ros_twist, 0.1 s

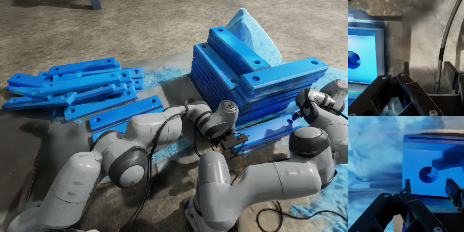R 270 -1013 98, 19 -10 -98, -5 99 -11, 52. L 252 -475 85, 1 -12 -99, -7 99 -12, 51. Camera -129 -79 944, 59 -19 -78, -30 -95 0

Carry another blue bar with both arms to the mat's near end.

right_twist: {linear: {x: 0.017, y: -0.037, z: -0.026}, angular: {x: 0.00, y: 0.00, z: 0.00}}
right_gripper: {position: 0.052}
left_twist: {linear: {x: 0.003, y: -0.033, z: -0.023}, angular: {x: 0.00, y: 0.00, z: 0.00}}
left_gripper: {position: 0.052}
